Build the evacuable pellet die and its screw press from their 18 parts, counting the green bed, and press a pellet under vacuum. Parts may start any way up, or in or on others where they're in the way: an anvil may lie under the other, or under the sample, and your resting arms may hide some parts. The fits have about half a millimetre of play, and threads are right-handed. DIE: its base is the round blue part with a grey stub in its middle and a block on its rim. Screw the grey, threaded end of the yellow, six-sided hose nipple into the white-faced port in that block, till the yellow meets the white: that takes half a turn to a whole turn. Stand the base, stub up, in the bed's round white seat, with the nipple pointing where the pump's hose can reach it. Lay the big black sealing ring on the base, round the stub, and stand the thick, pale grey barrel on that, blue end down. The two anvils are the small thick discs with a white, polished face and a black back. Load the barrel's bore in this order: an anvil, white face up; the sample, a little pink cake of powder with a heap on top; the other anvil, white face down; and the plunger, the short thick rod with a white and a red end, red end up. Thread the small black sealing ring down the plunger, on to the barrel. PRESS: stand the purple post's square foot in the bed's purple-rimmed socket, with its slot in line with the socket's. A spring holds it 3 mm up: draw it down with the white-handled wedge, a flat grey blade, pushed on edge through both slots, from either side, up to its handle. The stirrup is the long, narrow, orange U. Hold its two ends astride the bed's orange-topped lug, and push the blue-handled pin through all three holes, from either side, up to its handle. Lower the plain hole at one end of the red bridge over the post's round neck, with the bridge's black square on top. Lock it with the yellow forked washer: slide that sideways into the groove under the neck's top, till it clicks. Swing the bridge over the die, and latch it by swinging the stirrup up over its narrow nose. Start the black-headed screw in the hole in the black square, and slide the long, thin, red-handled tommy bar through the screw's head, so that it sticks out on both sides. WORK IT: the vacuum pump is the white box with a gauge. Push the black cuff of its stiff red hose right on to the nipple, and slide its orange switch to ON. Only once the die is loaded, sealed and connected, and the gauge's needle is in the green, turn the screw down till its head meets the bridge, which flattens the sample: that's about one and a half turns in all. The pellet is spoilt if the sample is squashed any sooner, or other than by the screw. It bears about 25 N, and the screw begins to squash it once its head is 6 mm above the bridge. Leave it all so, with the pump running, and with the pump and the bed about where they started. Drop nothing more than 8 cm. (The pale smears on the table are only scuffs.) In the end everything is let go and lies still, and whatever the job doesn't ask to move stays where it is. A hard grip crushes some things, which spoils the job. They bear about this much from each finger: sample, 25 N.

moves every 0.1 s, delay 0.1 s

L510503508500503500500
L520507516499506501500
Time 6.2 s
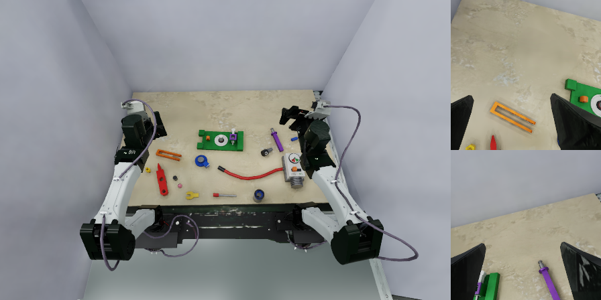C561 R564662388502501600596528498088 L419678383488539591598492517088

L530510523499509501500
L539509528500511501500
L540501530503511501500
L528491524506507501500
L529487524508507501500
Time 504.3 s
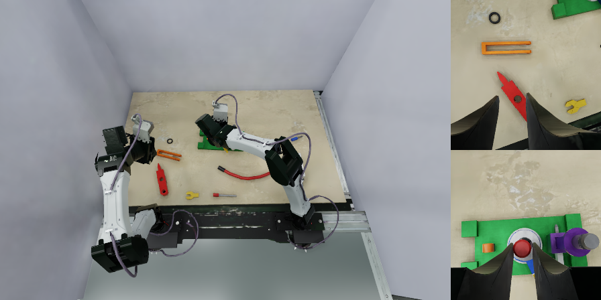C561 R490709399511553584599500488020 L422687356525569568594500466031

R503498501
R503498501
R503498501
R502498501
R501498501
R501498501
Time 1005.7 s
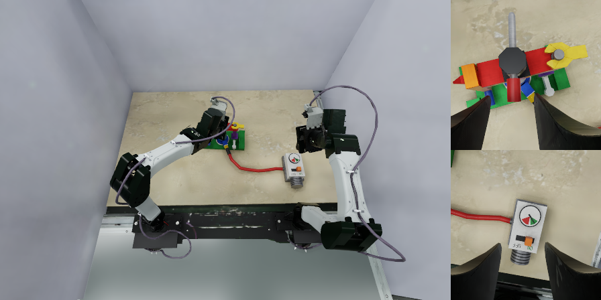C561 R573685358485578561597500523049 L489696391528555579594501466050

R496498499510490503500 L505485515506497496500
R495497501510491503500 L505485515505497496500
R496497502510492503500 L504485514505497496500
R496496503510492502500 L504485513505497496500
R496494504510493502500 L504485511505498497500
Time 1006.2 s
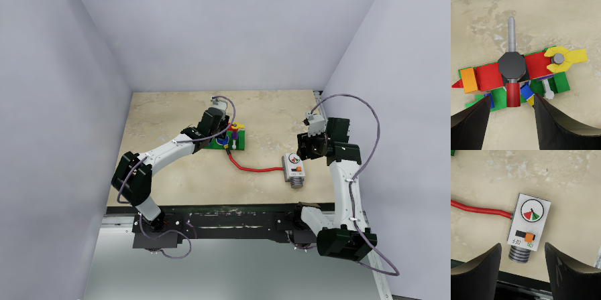C561 R574688355481576562596501528049 L489696392528555579594501466050

R496494504509493502500 L504486511505498497500
R496493505509494502500 L504486511505498497500
R496494505509494502500 L504486511505498497500
R496494505509494502500 L504486511505498497500
R496493506508495502500 L504486511505498497500
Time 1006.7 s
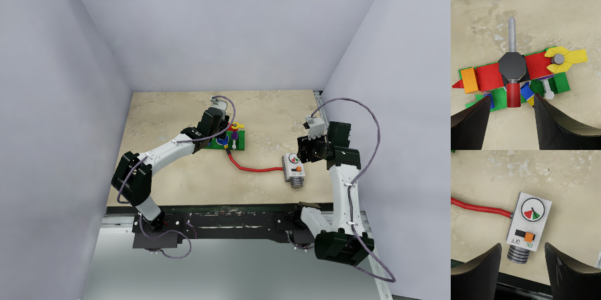C561 R574689353480575563595500531049 L489696393528554579594501466050

R496491507508495502500 L503487510504498497500
R496491508508495502500 L501490507503498498500
R496491508507496502500 L499495504502498499500
R496491507507496502500 L499499502
R496491507507496502500 L498500501
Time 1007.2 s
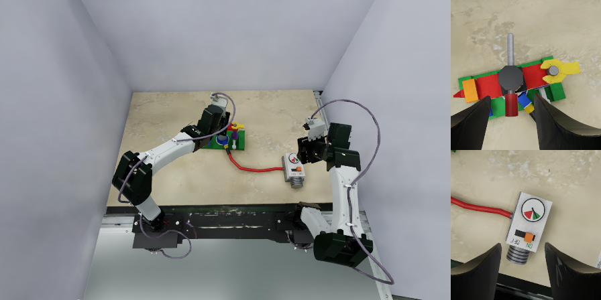C561 R574689353479574564595500531049 L491692395529551581594499467050

R496491507507496502500 L498501501
R496491507507496502500 L498501501
R496491507507496502500 L498501500
R496491507507496502500 L498501500
R496491507506497502500 L498501500
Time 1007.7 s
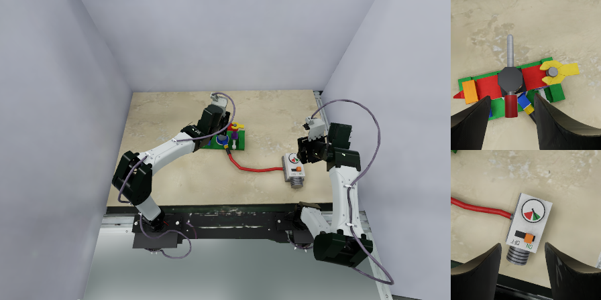C561 R574689354478573565595500532049 L491692395529550581594499467050

R497494505504497501500 L497501500
R498497503502498501500 L497501500
R499498502 L498502500
L498502500
L498502500
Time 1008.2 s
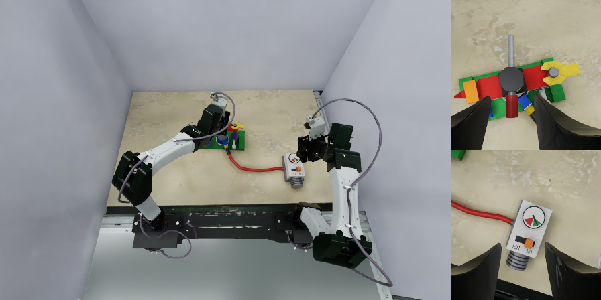C561 R573687355476570567594500535049 L491692395529550582594499467050

L498502500
L500504505500498500500
L501506509500498499500
L502506510
L502504511501498498500
L503500510502498497500
L503497508502498497500
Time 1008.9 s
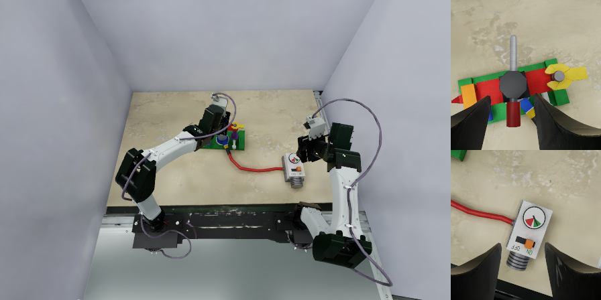C561 R573687355475570567594500535049 L491695398527551582595500469050

L503498508502498497500
L502499509502498497500
L501499509502498497500
L501499508501498498500
L501499507
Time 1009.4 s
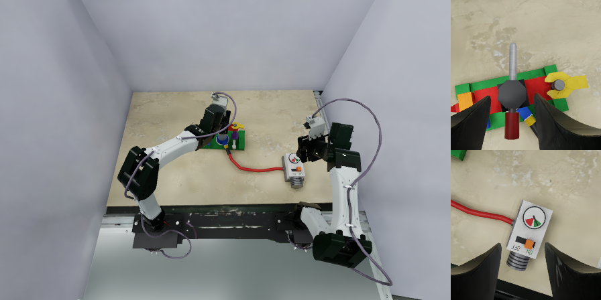C561 R573687355475570567594500535049 L492696400527549583595498470050

L502498506
L501498504
L500498503
L500498502
L500498502
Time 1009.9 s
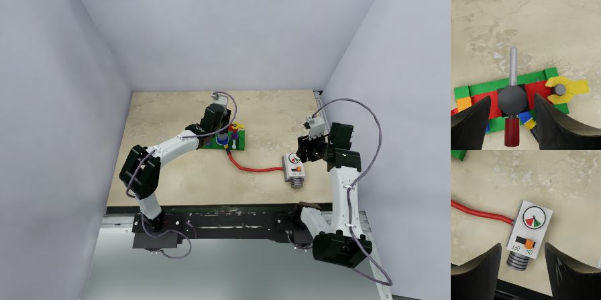C561 R573687355475570567594500535049 L492696401527549583595498470050

L501498502
L501498501
L500498501
L500498501
L500498501
L500498501
L500498501
L500498501
L500498501
L500498501501499499460
L500498501501499499460
L500498501501499499462
L500498501501500499471
L500498501501500499471
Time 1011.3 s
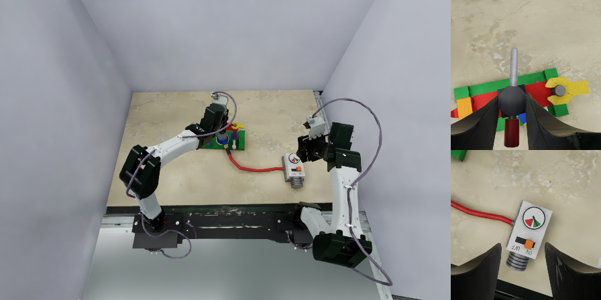C561 R573687355475570567594500535049 L492696402527549583595497470030

L500498501501500499471
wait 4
L501499500500505500490
L502500499500511500490
L503500498501519501490
L504500497501525501490
L504500495502529502490
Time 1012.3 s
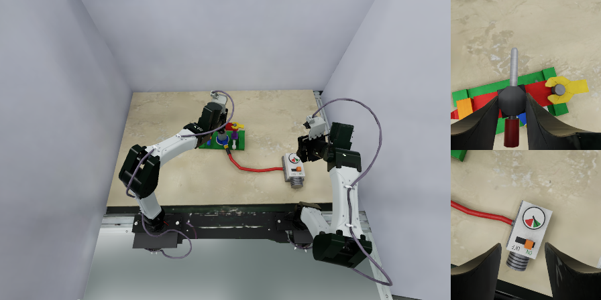C561 R573687355475570567594500535049 L492696402536549580592496461030

L504500495502530502490
L504500494503531503490
L504500494503532503490
L504500494503532503490
L504500494503532502490
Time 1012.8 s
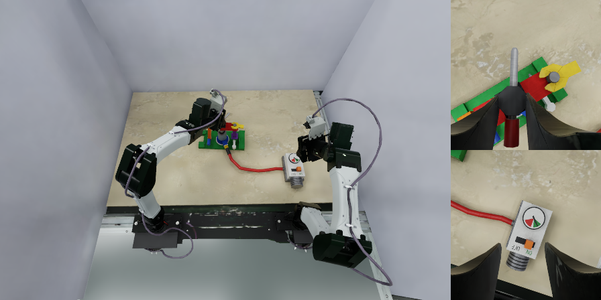C561 R573687355475570567594500535049 L493696402559548565576496435030

L504501495503532502490
L505501495503533503490
L504501494503533503490
L504501494503533503490
L504501493503533502490
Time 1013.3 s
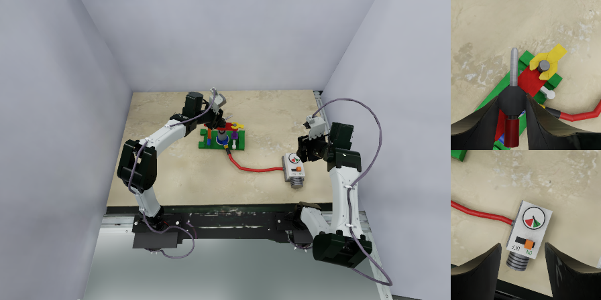C561 R573687355475570567594500535049 L493697401577548543550496414030

L504501493504533502490
L503501492504533502490
L503501492504533502490
L502501492504532501490
L501501492505530500490
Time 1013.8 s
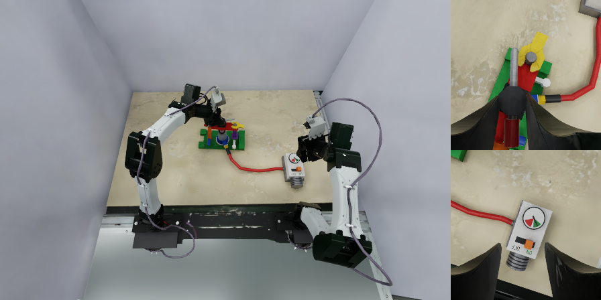C561 R573687355475570567594500535049 L494697401585550515519496402030

L501501491505527499490
L500501491505524499490
L500501492505520499490
L500501492504517499490
L500501493504514498490
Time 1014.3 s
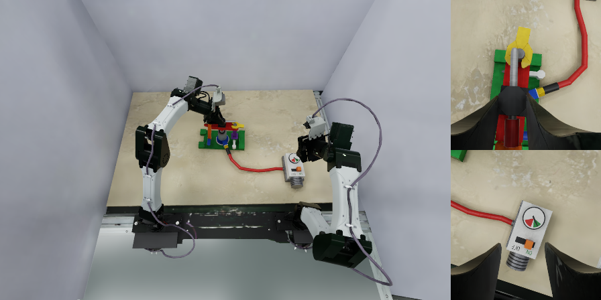C561 R573687355475570567594500535049 L494697400586550496497497400030

L500501493503512498490
L500501494502511498490
L500501494502509498490
L500501494501508498490
L500501494502507497490
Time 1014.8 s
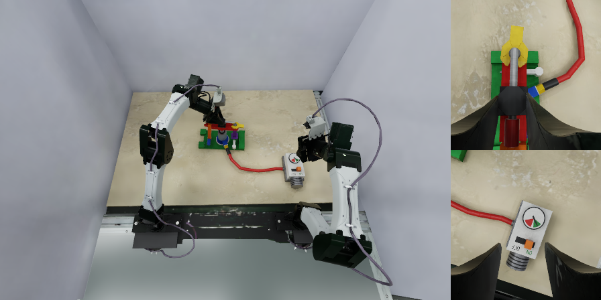C561 R573687355475570567594500535049 L494697400586551490489499401030

L500500495501506498490
L500501495501505498490
L501501496500505498490
L501501496500504498490
L501501496500504498490
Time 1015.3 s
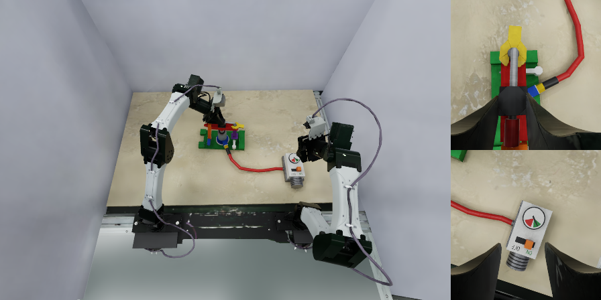C561 R573687355475570567594500535049 L494697400585551488487500401030

L500501496500504497490
L500500496500504497490
L501500496500504497490
L501500496500504498490
L501500496500504498490
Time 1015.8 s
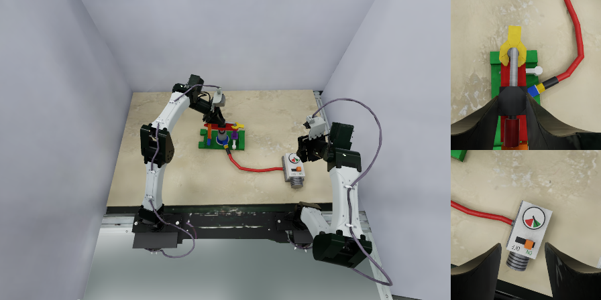C561 R573687355475570567594500535049 L494697400585551488486500401030

L501501496500504498490
L501501496500504498490
L501501496500503498490
L500500497500502498521
L500500499500501499521
L500500499500501499520
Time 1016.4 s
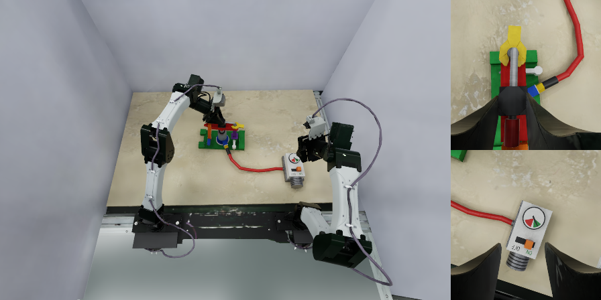C561 R573687355475570567594500535049 L494697401586550489486502401048

L500502493497501500500
L500502490495501500500
L500502490495501501500
L500502490495501500500
L500502490496501500500
L500502490496501500500
L500502490495501500500
L500502489496502501500
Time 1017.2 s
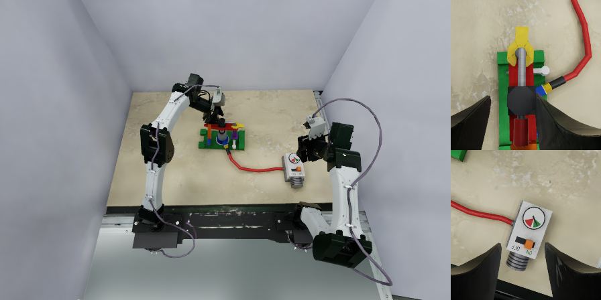C561 R573687355475570567594500535049 L494697402586550490487504401050

L500501489496502501500
L500501489496502500500
L500501489495502500500
L500501489495502500500
R492497510502496502500 L493491489496500501500
R485494520503492504500 L486481490496498501500
R477491531504487506500 L477472488496495502500
R470487538506483507500 L469463487496492503500
R468487537506483508500 L467458485497491503500
R466488535507482508500 L462456480497488504500
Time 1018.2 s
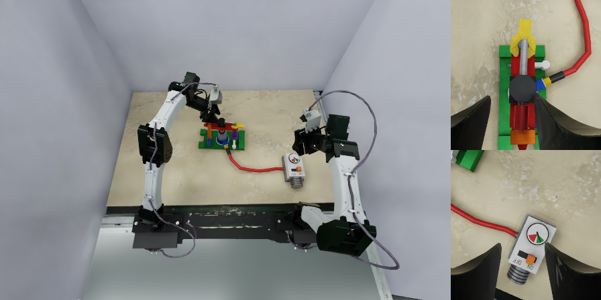C561 R567686365464568564589505545049 L488693404585553497493505400050

R463486533509482508500 L460461472494486504500
R463487533509482508500 L460471467491486505500
R460489532508481508500 L461478467490484505500
R459490532507481508500 L460483469490483505500
R459490529507481508500 L463488467489484505500
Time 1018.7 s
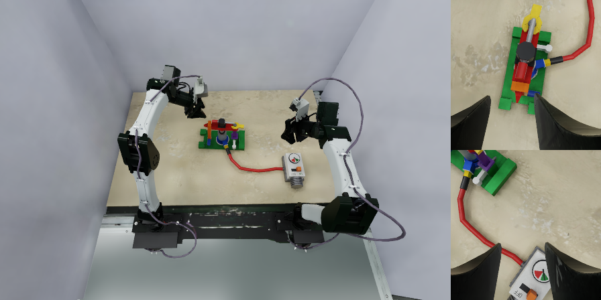C561 R555684378446560559578509562049 L472681400581557514513505401050

R457493527507481508500 L464488466490483504500
R455494525507481509500 L465488465491483503500
R456494523507481509500 L468491464491484503500
R454496521507481509500 L468492464492483503500
R454497520507480509500 L469495463492482502500
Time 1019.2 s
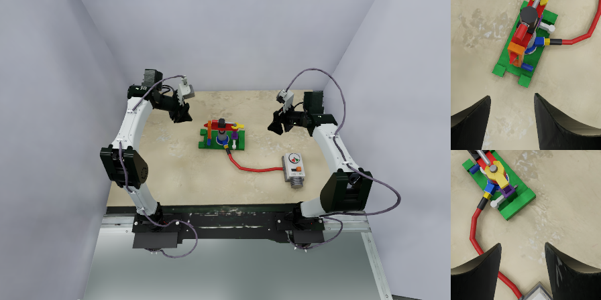C561 R542684388430552549563513577049 L457676393573562529535504406050

R455497517506481509500 L471499462491483502500
R453499515506480509500 L472500462492482501500
R451501513506480509500 L473501463493482501500
R453501510505481509500 L475505463492483501500
R451503507505480510500 L475506462492482500500
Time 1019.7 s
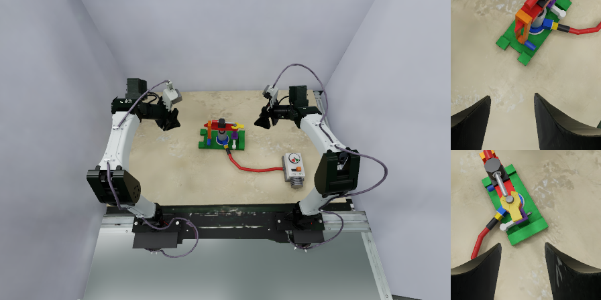C561 R526687396417543535544514588049 L444675383562565544556503417050

R451505505505480510500 L475508462493482500500
R455504503505481509500 L479512463492483500500
R456505501505482508500 L478513461493481499500
R458505499504483508500 L478515460493480499500
R468502497504487507500 L482516465493483499500
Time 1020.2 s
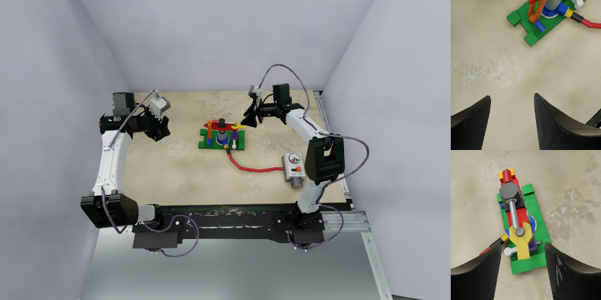C561 R511691399408534520526514596049 L434677373549567556574503433050

R471502496503490506500 L483517466494483499500
R474502495503492504500 L486518469494484498500
R478501496502494503500 L489520472493486498500
R478503495500495502500 L490518473494487498500
R481503496500496502500 L492516477495489498500
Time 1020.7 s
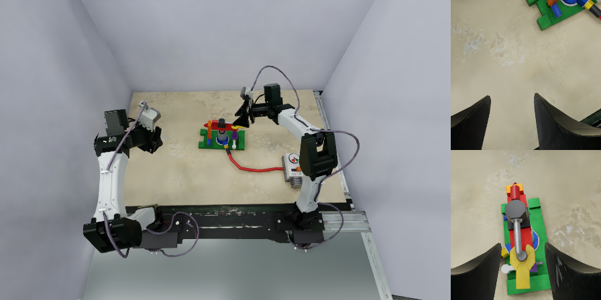C561 R503693399406530514518510598049 L426680364535567565586503449050

R484501496500497502500 L495517479494491497500
R485501497 L496516480494492497500
R486502497 L498515483495494497500
R487504497 L499515483495495497500
R488504496 L499514484495495498500
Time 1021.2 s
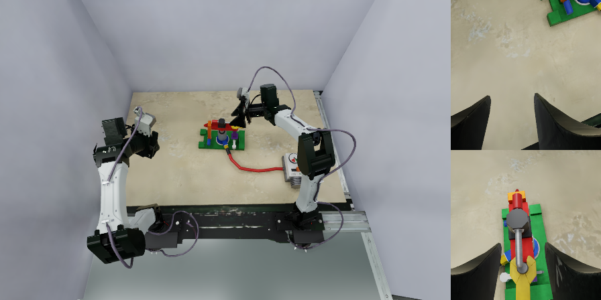C561 R500693400405528513516509598049 L423682360529567568591503459050

R488504497 L500514484495496498500
R489503497 L501514485494496498500
R489503498 L501515485494497497500
R491504498 L501514486494497497500
R493503498 L502514486494498497500
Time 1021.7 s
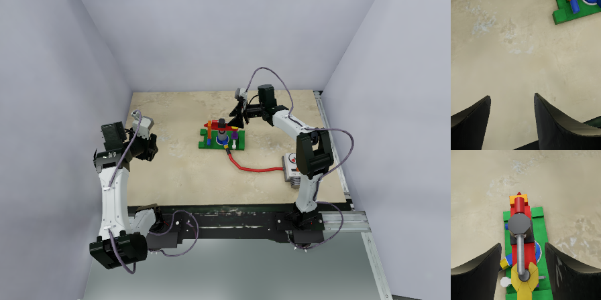C561 R498693399405528512515509599049 L421684358525567570593503464050

R494503498 L504513488495499497500
R494503498 L505511489495500498500
R494503498 L505511490495500498500
R494503498 L505511490494500498500
R494503498 L505511490494501497500
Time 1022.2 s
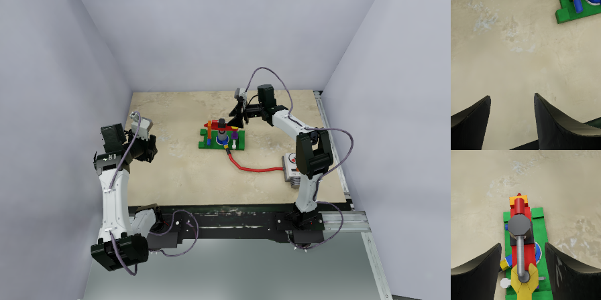C561 R498693399405528512515509599049 L421684358523567571594503466050

R495503498 L505511489494501497500
R497502499 L505511490494501497500
L506511490495502497500
L506511490495502497500
L506511490494502497500
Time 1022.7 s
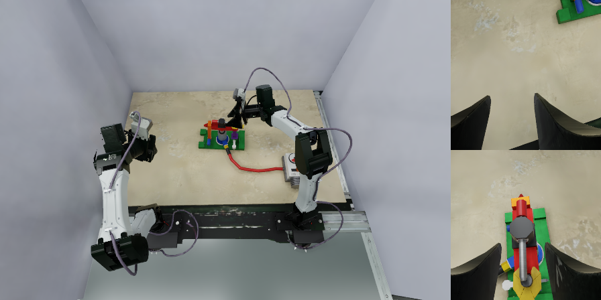C561 R496694399405528511514510598049 L421684358523567571594503467050

L507511489494502497500
L507510489494502497500
L507510489494502497500
L508511489494502497500
L507510489494502497500
L507510489494502497500
L507510489494502497500
L507510489494502497500
R495502500502499499500 L507510489494502497500
R490504500504498499500 L507510489494502497500
R490504500504498499500 L507511489494502497500
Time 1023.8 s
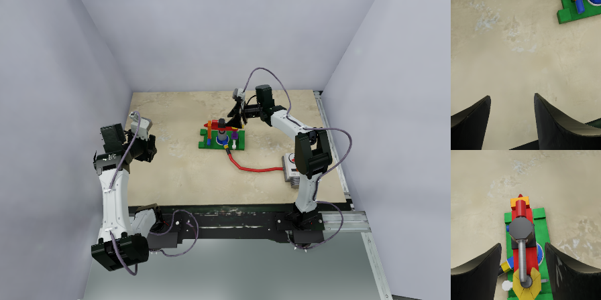C561 R495694399405529511515510598049 L420684358523567571594503467050

R490504500505498499500 L507510489494502497500
R492502502506499499500 L507510490495502497500
R494500504507499500500 L507510490495502497500
R494500504507499500500 L507510490495502497500
R494500504507499500500 L507510490495502497500
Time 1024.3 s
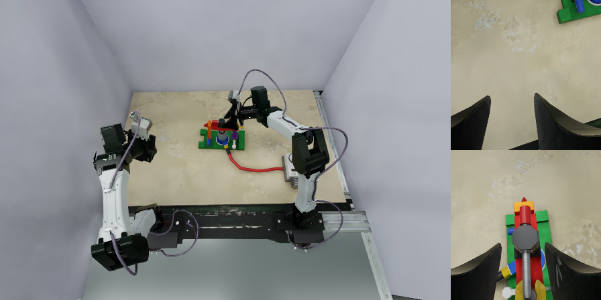C561 R492696398405530510513508599049 L420684358523567571594503467050

R494500504506499500500 L507509490495502497500
R494500503506499500500 L506509490495502497500
R495499503506499500500 L505506493496501498500
R496499503506499500500 L505504495497501498500
R498499503505499500500 L505503496498502498500
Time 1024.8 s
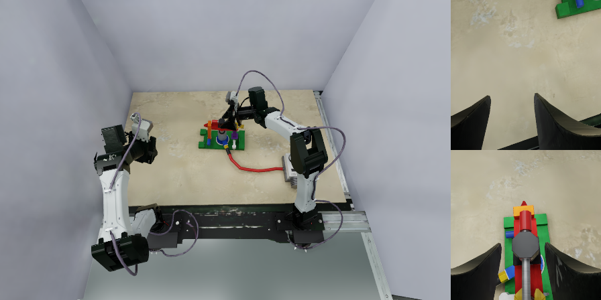C561 R489696398405530510512505599049 L421686356523569569594501467050

R499499503504500500500 L504503496
R499499503504500500500 L504503496
R500499502504500500500 L504503496
R500499502503499500500 L504503496
R500499502503499500500 L504503496
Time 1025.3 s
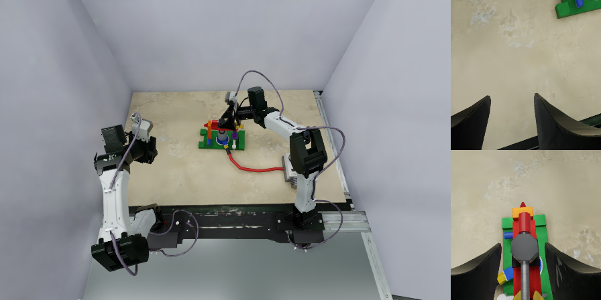C561 R489696399405530510512504599049 L421686356524569569594501466050

R500499501503499500500 L504503496
L504502497
L504502497
L503502497
L502501497
L502502498
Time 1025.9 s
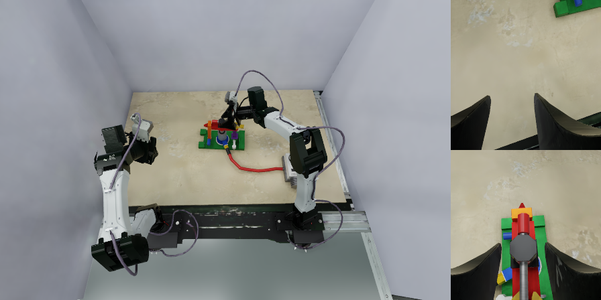C561 R489696399405530511512503599049 L421686356524569568594500466050

L503501498
L503501498
L503501498
L503501498
L503501498
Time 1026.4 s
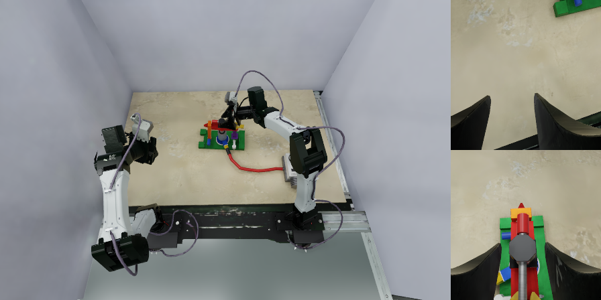C561 R489696399405530511511501599049 L421686356524569568594500466050

L502501498
L502501498
L502501498
R500500500500500500460 L503501498
R500500500500500500460 L503501498
R500500500500500500461 L502501498
R500500499500500500470 L502501498
R500500499500500500470 L502501499
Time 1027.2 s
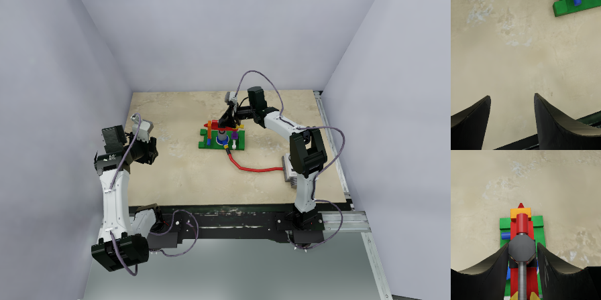C561 R489696399405530511511501599030 L422686356525569568594500466050

R500500499500500500470 L502501499
L502501499
L501501499
L502501499
L501501499
L502501499
L501501499
L502501499
L502501499
L502501499
hold
L501501499
hold
L501501499
R501500500499506500490 L502501499
R502500501500512500490 L502501499
R502500502500520500490 L502501499
R502500504498525500490
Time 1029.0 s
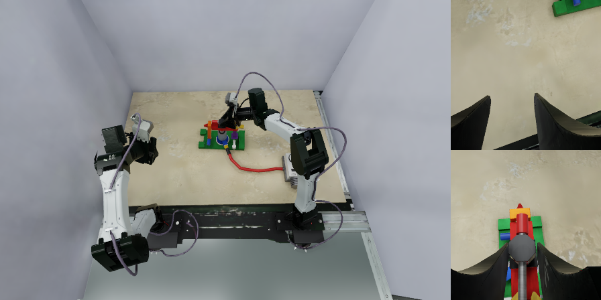C561 R489696399406528518518497598030 L422686356525569568594500466050

R502500505497529500490
R503500505495530501490
R504500506495531501490
R504501506495531501490
R504500505495531501490
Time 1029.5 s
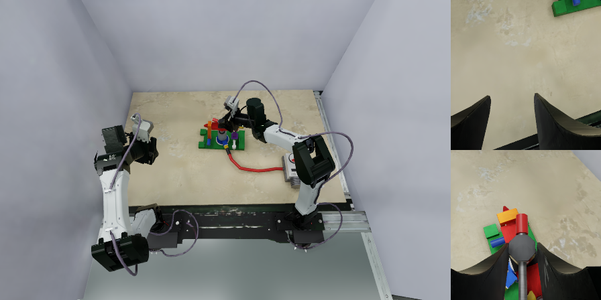C561 R489696400416528547548496588030 L422686356525569568594499466050

R505501505496531502490
R506501505496531502490
R506501505497531502490
R506501504497531502490
R507501504497532502490
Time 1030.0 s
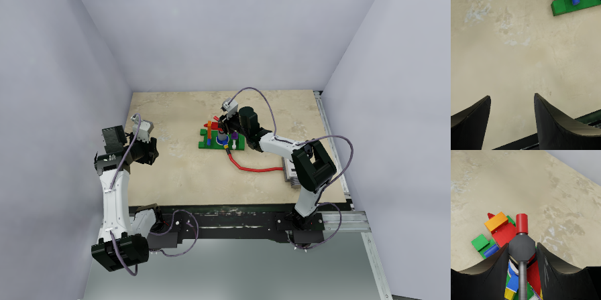C561 R489696400436528572574497567030 L422687355525569567594499466050

R507501504497532502490
R507501503497532502490
R507501504498532502490
R506501504498532503490
R506501505498533502490
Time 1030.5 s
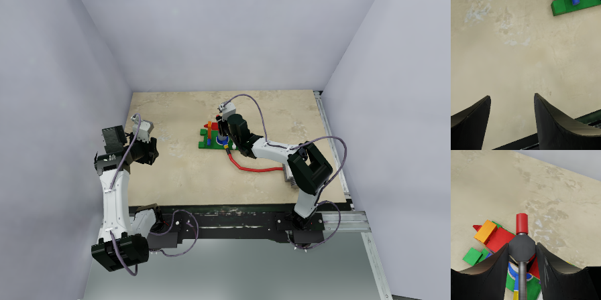C561 R490697400463528589592497539030 L422687355525569567594499466050

R506501504498533502490
R506501504498533502490
R507501503499533502490
R507501503499533502490
R508501502499533502490
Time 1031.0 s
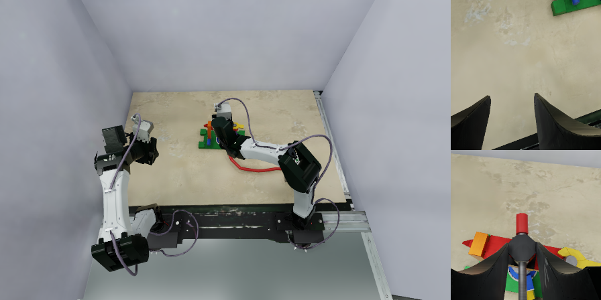C561 R491697401495529596600498506030 L422687355525569567594499466050

R508501501500532502490
R508501501500531502490
R507500500501528501490
R507501499501525500490
R506500498502520500490
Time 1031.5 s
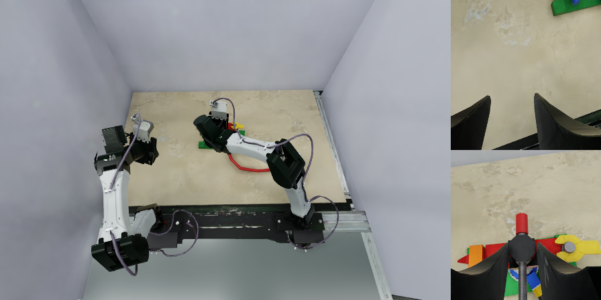C561 R491697402524531592597498475030 L422687355525569567594499466050

R506500498502517500490
R506500498503514499490
R505500499503512499490
R505500499503511499490
R505500499503510498490
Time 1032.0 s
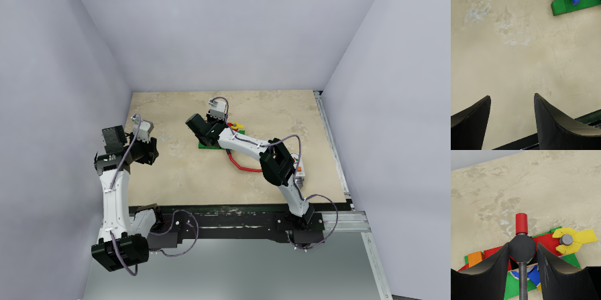C561 R492697402535532588593499463030 L422687355525569567594499466050

R505500499503508498490
R504499499504507498490
R504500499504506497490
R504499499504506497490
R504499499504506497490
